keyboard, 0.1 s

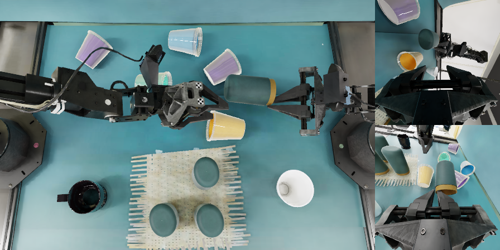R 205 589 221, -89 44 10, 4 -15 99, 5. L 59 521 186, 93 36 11, 36 -93 1, 63. Camera 677, 0 96 28, 100 0 0

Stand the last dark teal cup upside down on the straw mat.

R> a5 r5 w1 k1 q2 j2 x4 L> d7 f1 s2
